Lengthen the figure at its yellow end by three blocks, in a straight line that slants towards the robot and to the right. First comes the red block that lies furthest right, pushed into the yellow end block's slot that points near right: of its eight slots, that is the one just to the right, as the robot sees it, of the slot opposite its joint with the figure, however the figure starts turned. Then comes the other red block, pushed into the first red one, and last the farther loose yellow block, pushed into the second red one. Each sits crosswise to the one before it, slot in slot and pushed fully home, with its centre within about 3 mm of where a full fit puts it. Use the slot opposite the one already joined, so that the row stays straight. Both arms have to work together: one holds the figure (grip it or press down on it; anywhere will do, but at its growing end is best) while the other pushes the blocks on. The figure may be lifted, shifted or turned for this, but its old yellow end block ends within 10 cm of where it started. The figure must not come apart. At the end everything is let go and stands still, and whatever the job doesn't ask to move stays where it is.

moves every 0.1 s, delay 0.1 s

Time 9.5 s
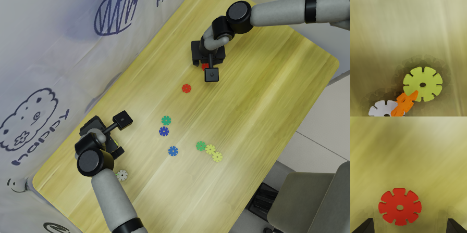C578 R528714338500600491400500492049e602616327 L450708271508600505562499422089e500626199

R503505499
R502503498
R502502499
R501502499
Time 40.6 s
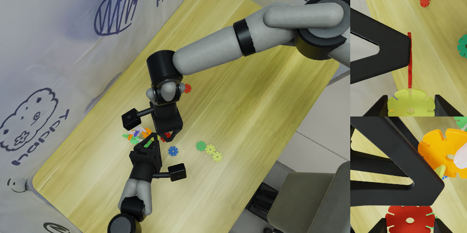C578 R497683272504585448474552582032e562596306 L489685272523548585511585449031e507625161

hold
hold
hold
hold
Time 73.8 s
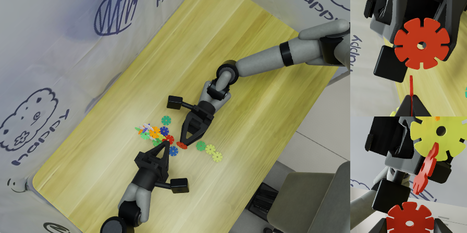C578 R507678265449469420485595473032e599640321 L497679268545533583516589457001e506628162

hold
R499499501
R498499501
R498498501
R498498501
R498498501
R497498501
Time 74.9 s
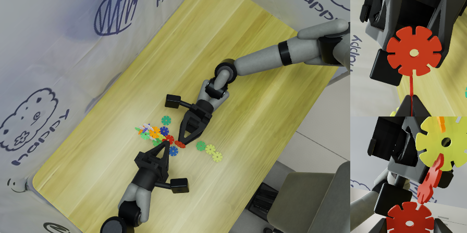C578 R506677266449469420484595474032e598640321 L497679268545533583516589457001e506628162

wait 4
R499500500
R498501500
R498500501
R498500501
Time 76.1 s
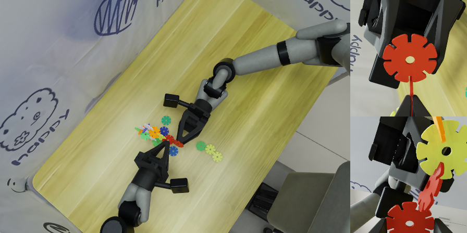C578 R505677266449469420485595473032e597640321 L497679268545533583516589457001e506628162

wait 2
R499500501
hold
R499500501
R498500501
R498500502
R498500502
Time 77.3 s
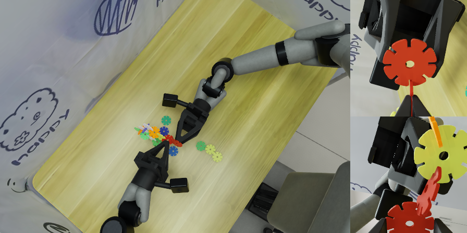C578 R504677266449469420485595473032e596641321 L497679268544533583516589457001e506628162

hold
hold
R499500500
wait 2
R499500501
hold
R498500501
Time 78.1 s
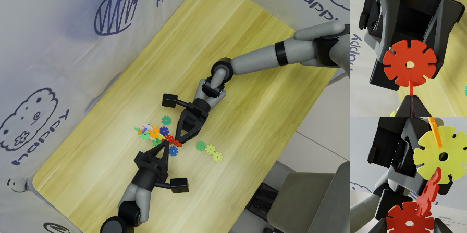C578 R503677266449469420485595473032e596641321 L497679268544533583516589457001e506628162

hold
hold
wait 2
R499501501
R497502501
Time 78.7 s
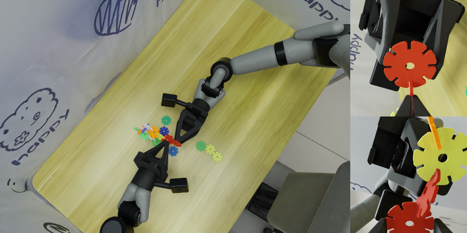C578 R503677267449469420485595473032e596641321 L497679268544533584516589457001e506628162

R496503502
R496503502
R496503502
R495503503
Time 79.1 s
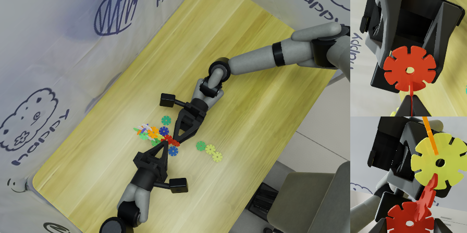C578 R502677267450468420485595472032e594642320 L496679268544533584516589457001e506628162

R494503503
R494503504 L502499500
R496503504 L503499501
R497503504 L505499501
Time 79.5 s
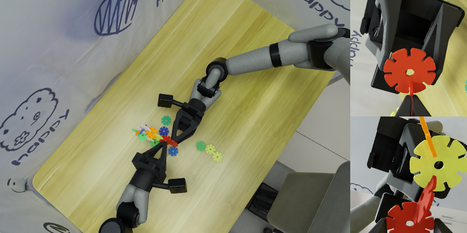C578 R501678267450468419485595471032e593642320 L495679268543534584516589457001e506628162

R498502505 L505499502
R498502505 L505499501
R498502505 L505499501
R497502504 L505499501
R497502504 L505499501
R498502505 L505499501
R500502504 L505499502
R501501503 L505499502
R502500502501502500516 L505499501
R503501501501502500516 L505499501
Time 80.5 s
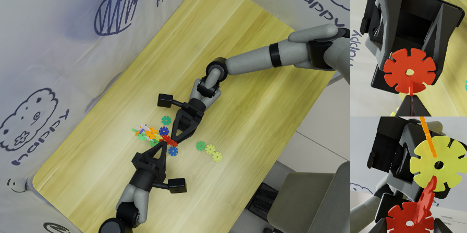C578 R500677267450468420485595472034e593642320 L496679268543533584516589457001e506628162

R504501499500500499511 L502500501
R505500497 L498501501
R508500498 L497501500
R511501499
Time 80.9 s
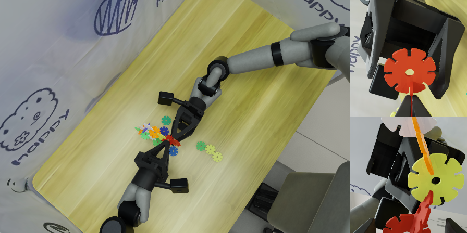C578 R501677268449469420483595473047e594641320 L497678268545532583516589457001e506628162

R515503501501499500500 L498502499498500501500
R518503502502498502500 L497503499497500502500
R514503500 L498504498497500502500
R513505499505497504500 L493506497493500505500
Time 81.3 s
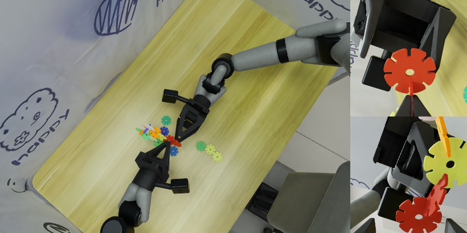C578 R505677269450470419482595476047e597640321 L498679268545534583515588456001e506628162

R514505498508495508500 L490509496488501507500
R513505498510494510500 L487509495486501509500
R510504498510495510500 L485509494486500509500
R506499498508496509500 L488508495488500507500
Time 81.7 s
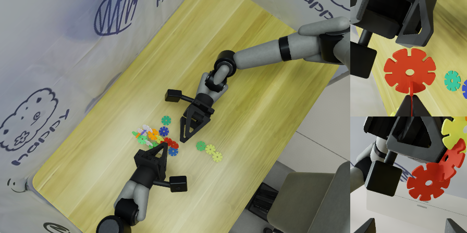C578 R509680269458475413473595485047e598639322 L495683267543549576506582443001e505624163

R506500498508495509500 L488509494488500507500
R507502498510494510500 L487510494487500508500
R505501498508495509500 L488508495489500507500
R505500498508495510500 L488507496489500508500
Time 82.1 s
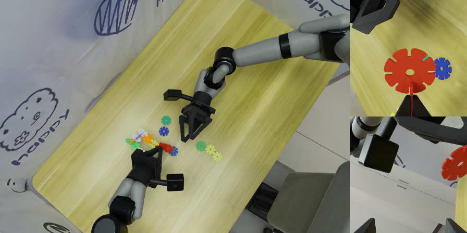C578 R510681269467482407461592496047e597637323 L491687264538565566498571430001e504620164

R506503497510495510500 L488510495487501508500
R506502497508495509500 L490508495488501507500
R507502498508495509500 L489507496489500507500
R508503498509495509500 L488509495487501508500
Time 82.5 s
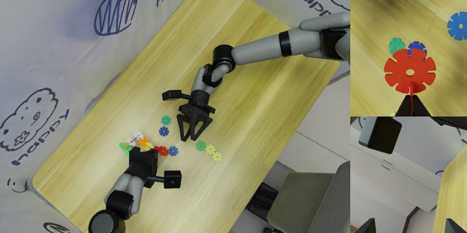C578 R511682269474489404450587503047e597636323 L488691263533577555492560421001e504618166

R507502497508495508500 L489508496489501508500
R507502497509495508500 L488507496489501508500
R509504497510494509500 L488510493487501508500
R508504497508495508500 L489508495488501507500
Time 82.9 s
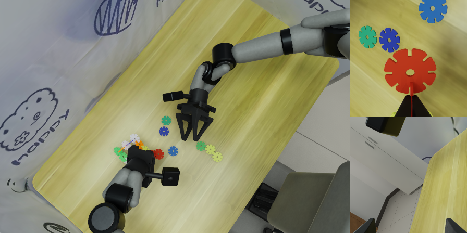C578 R513683269481500402437577512047e598634324 L484695260524588540485544412001e503616169

R508504497508495508500 L489507496488500508500
R510505496509494509500 L487509494487500509500
R508504497509495508500 L489508495489501508500
R507504498509495508500 L489507496489501507500
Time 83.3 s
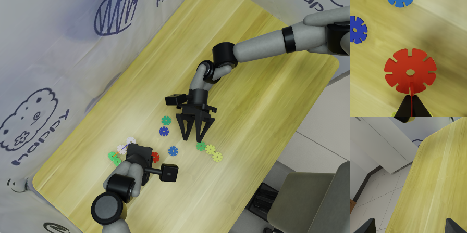C578 R514684269487510401427566517047e598632324 L481699259515596525480527406001e502616172

R508505497510495509500 L488509494487501508500
R507505497509496508500 L489508495489501507500
R507505497508496508500 L491509497491500506500
R508506498509495508500 L491511496492500505500
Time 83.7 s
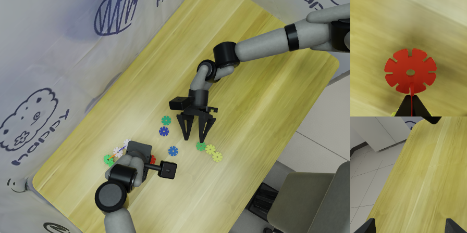C578 R515685268491522403418554519047e599629325 L478702257507599510477512403001e501616177

R507505497509495508500 L493512496493500505500
R507505498509496508500 L495513498495500503500
R507505498509496509500 L497514498497500502500
R508505498509496508500 L497515498
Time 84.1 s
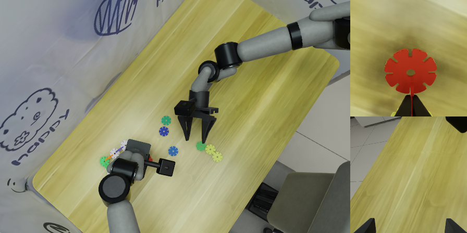C578 R517687268494533406411540520047e600627326 L475707257501600503476504403001e500618180

R508505498511495510500 L498515497
R508506497513494513500 L499514499
R508506497513493513500 L499509500
R509506498513493513500 L499505500
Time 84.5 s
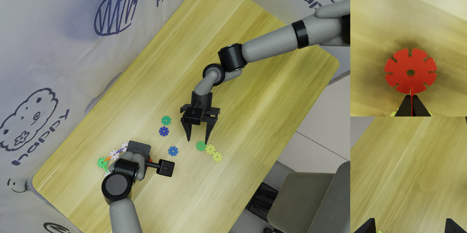C578 R519689268494547412404522518047e602624326 L475712256501600502476502403001e500621181

R508506498512492512500 L498502500500500501540
R509506497511490511500 L498501499499500501540
R508507497510487509500 L498500500500499500540
R508507496509485508500 L498500499500499500523
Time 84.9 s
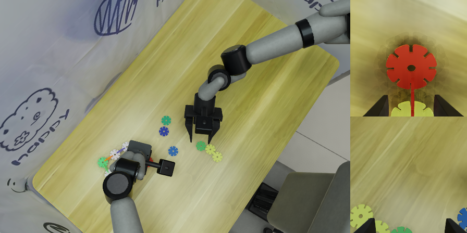C578 R520691269495561421400502508047e603622326 L475713256501600502475502403037e500621181

R508508495508483507500 L498500498499499500511
R507509493508482506500
R508510494508482506500
R508509494507482506500
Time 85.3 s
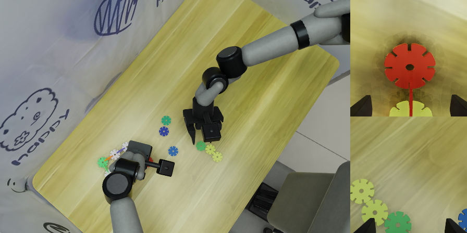C578 R522694268505571430402491484047e600622326 L475713256501600502476502403054e500621182

R508509495508482506500
R508510495508482506500
R507509495508481506500
R507509495508482505500
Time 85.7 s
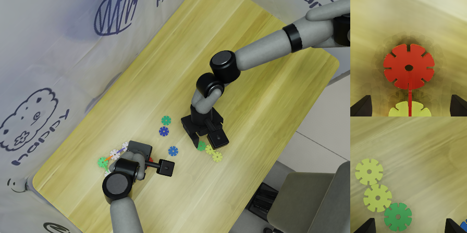C578 R524697268513580441410485459047e596624325 L475713256501600501476501403054e500621182

R507509495508482506500
R508509495508482506500
R508509496508482506500
R508509495508482506500
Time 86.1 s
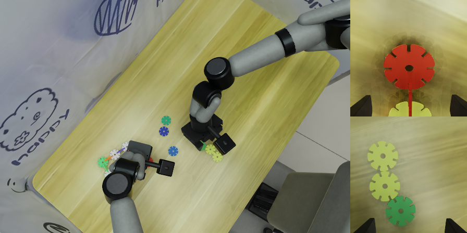C578 R525700268518588456424484437047e592625324 L475713256501600501476501403054e500622182

R507509495508482506500
R507509495508481505500
R507508494508481506500
R507507494508481506500
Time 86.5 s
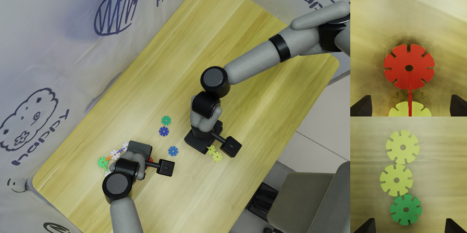C578 R526703268519593469441486421047e589625323 L475713256501600501476501403054e500622182

R508508494508482506500
R507507494508481507500
R507507493507481506500
R507508494507483505500
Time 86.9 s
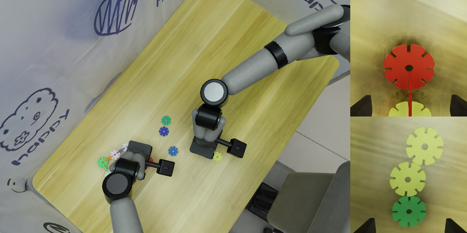C578 R528707267514598488466493406047e586626322 L475713256501600501476501403054e500622182

R505505495504489503500
R506504494502493502500
R504506496502495502500
R506508494501495501500
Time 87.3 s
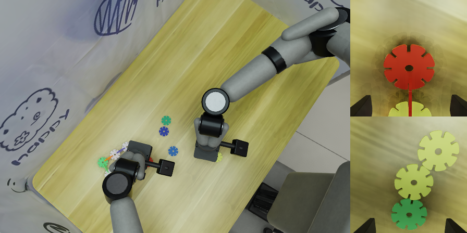C578 R528709267510599496479499402047e585627321 L475713256501600501476501403054e500622182

R506507494500495500500
R506507494500496500500
R506507494500497500500
R506507494
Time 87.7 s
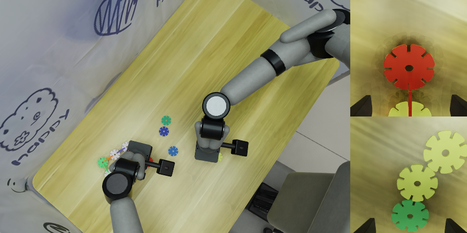C578 R528710267508600500484501401047e584628321 L475713256501600501476501403054e500622182

R505507494
R505508495
R505508495
R506508494499498499500
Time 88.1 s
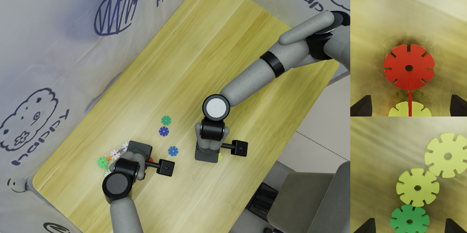C578 R528712267508600500485502401047e584629320 L475713256501600501476501403054e500622182

R506507494
R506507494
R505507495
R505507495
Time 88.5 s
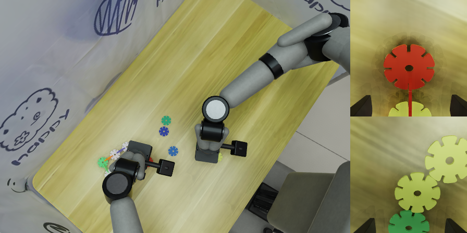C578 R528714267508600501486502401047e584630320 L475713256501600501476501403054e500622182

R505505495
R505503495
R505502495
R505502495
R505502495
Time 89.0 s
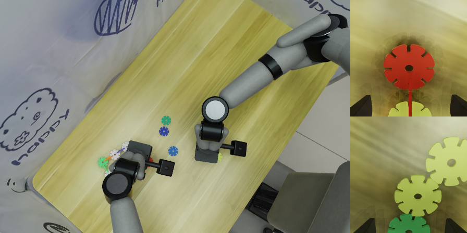C578 R528715267508600501486502401047e583631320 L475713256501600501476501403054e500622182

R504502496
R502501497
R501500498
hold
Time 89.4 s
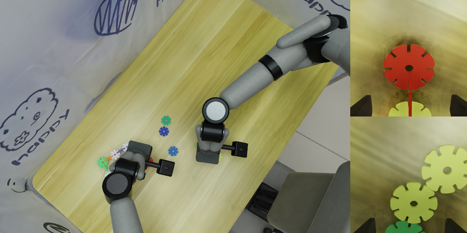C578 R529716266509600500486501401047e584631320 L475713256501600501476501403054e500622182

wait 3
R503502499 L501501500
R505503498500499500500 L503502500500500499500
R507503497499498500500 L503502500
R505502499 L504502500499500498500
R503502501 L505503499
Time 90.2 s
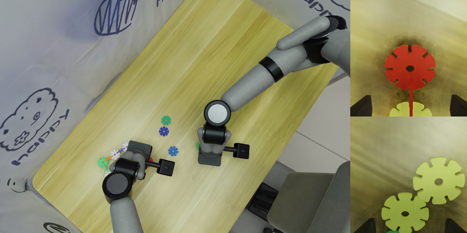C578 R531716264508600499488500401047e584632319 L475713256501600501476501403054e500622182

R502502503 L506503499499500498500
R502502502 L507503499499500497500
R501502503 L507504498499500497500
R501502503 L507504498
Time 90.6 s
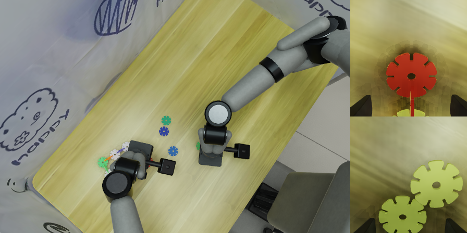C578 R531717264508600499489499401047e584632319 L476714256504600500478501403054e500622182

R501502503 L507504498499500497500
R501502502 L506504498
R501502502 L505503499
R501502502 L506503499499501498500
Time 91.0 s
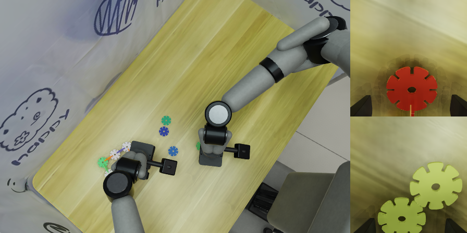C578 R531717264508600498489499401047e584632319 L478715255506600499478501402054e500623182

R501502502 L506503498
R500503502 L505503499
R500504501 L504502499
R500503500 L503501499
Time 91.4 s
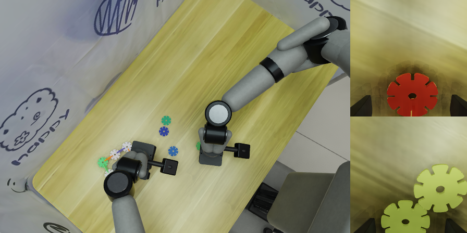C578 R531718265508600499489500401047e584632319 L479715255507600499478500402054e500623183

L503501499
L502502499
L502502499
L502501499
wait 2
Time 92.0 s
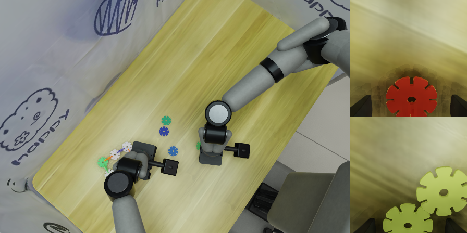C578 R531718265508600499488500401047e584633319 L479715255508600498478500403054e500623183

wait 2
R500501500500500500495 L501500499500500499500
R500501500500500500495 L503501499
R500501500501500500494 L502501500499500499460
R500501501501500500494 L501500500499500500460
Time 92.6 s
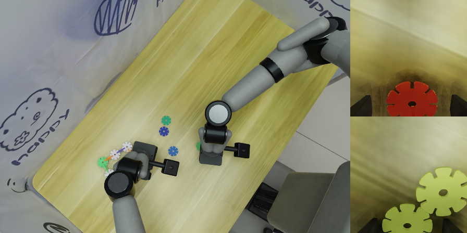C578 R531718265508600499489500401043e584633319 L480716255509600498477500403054e500623183

R500501501501500500494 L500500500500500500460
R500501500501500500494 L500499500500500500470
R501502501501500500494 L499500500500500500470
R501502501500500500494 L499500500500500500470
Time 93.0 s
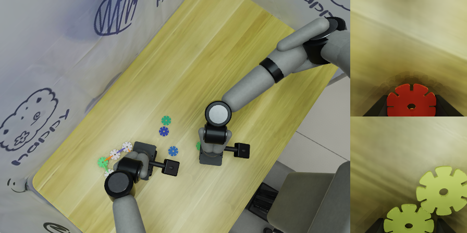C578 R531718265508600499489500401034e584633319 L480716255509600497477500403031e500623183

R501501501500500500494
R500501501501500500494
R500501500501500500495
R500501500501500500507
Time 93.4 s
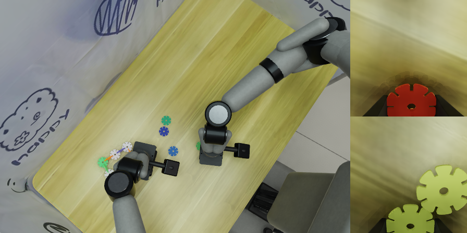C578 R531718265508600499489500401032e584633319 L480716255509600497477500403031e500623183

R501501501
R501501501
R501501501
R501501501
R501499501 L500497501
R501495501 L500494500
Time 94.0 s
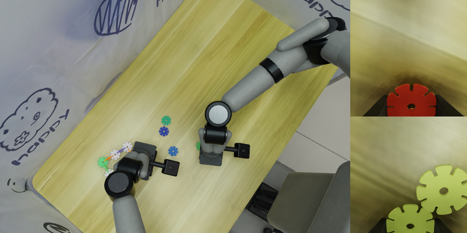C578 R531718265508600499489500401032e584633319 L481716255509600497477500403031e500623183

R502488501 L500487500
R502482500500501499500 L499482499
R500477502500505499500 L499476501503499500490
R499477506501509499500 L500475502506498499490
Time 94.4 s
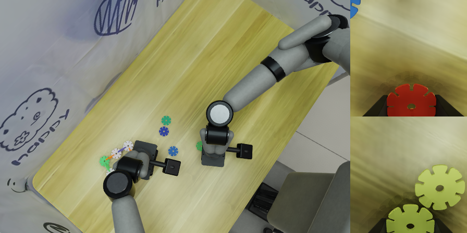C578 R533715264510600498489499401032e585631320 L482711255511599498477501403031e500621181

R501481507500513497500 L501477504510497498490
R503484508500516496500 L502479507513496497490
R503487509501517496500 L502482508514496496490
R502487508501515496500 L502484507513496496490
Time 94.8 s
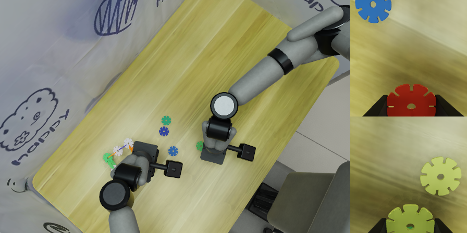C578 R534709266514599496471501404032e588626322 L484703257515598512480515403031e501617176

R501489507501513497500 L503488506511496497490
R500489507501513497500 L505490506511497496490
R501489506500514497500 L505488507513497496490
R501489506500512497500 L503488506512496497490
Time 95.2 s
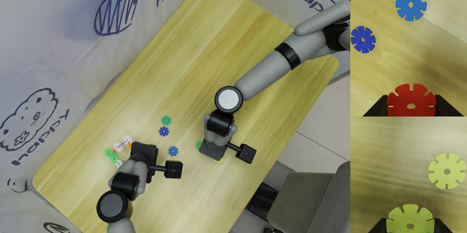C578 R536707268518598495455503411032e591624323 L485699260519595527485530406031e502616172

R502489507500512497500e504484502 L505488506511497496490
R502489507501514496500e504482502 L505488507512497496490
R502490506501513497500 L504488507512497497490
R502490504500513497500 L505488506512497496490
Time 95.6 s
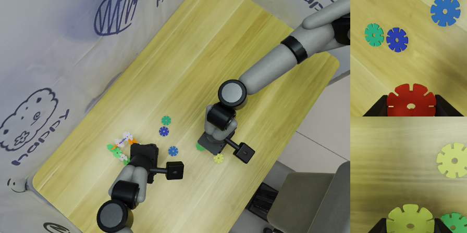C578 R537704272522597492438507422032e593619324 L487693264522587545492548412031e503615167

R505490503499513496500 L504488506512496496490
R504490505500512496500 L504488506511497496490
R503490506500513496500 L504488506511497496490
R503489505500514496500 L505487507513497496490
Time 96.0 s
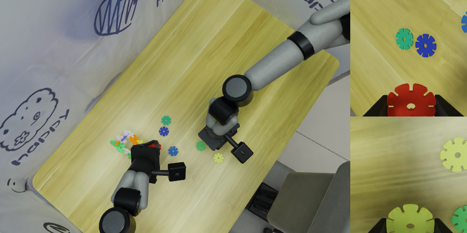C578 R538702273525596487426511434032e596616325 L488689266524577559499561421031e505616164

R502489506500513497500e505485501 L505488506512497497490
R501488506501512497500e504484500 L505489506511497497490
R502489505500514497500 L504487507512497496490
R502491505500513497500 L503488506511497497490
